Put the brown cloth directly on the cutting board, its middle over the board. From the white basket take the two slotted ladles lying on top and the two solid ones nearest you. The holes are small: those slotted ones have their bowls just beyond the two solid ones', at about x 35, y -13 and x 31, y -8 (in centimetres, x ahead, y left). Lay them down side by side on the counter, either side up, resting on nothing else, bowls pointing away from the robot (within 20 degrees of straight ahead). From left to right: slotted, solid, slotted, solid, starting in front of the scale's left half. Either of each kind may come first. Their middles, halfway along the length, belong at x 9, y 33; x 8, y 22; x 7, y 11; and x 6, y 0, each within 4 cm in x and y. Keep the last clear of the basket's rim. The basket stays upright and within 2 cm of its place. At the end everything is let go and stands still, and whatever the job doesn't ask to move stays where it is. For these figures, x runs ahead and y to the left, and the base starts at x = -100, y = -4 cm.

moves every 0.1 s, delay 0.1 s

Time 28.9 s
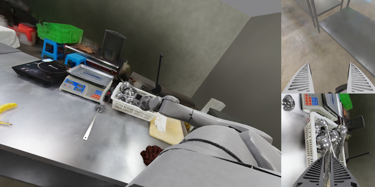C528 R547609435489549586510414550018e612550306 L383709278462585536571502570119e462606187 E452539

R534506517514489485500
R528510525512491486500
R512513533507494492500
R497516537502498497500
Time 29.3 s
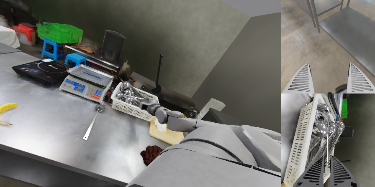C528 R558613444486537592488407535018e615546302 L383709278462585536571502570119e462606187 E452539

R492506526
R492497511e495507506
R497499502e500505498
R499498501
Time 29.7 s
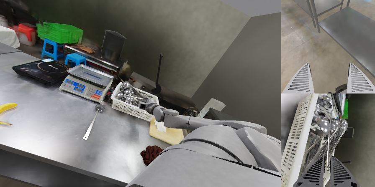C528 R556614450486536592488407534018e612548308 L383709278462585536571502570119e462606187 E452539

hold
hold
hold
R499503508500499500505
R497506516501499501505
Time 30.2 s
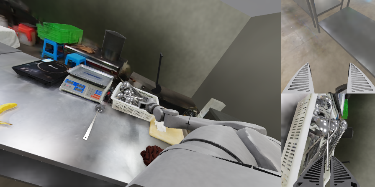C528 R555615451486536592488407534020e611549309 L383709278462585536571502570119e462606187 E452539

R496507521501499501505
R494505523
R494503522
R493502520e489511512
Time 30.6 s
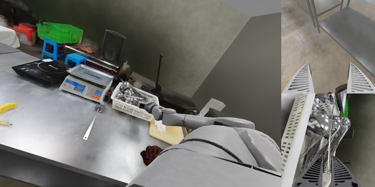C528 R555619459485536592488407534024e608551313 L383709278462585536571502570119e462606187 E452539

R494501515e492513507
R494494515
R496494509
R498498504
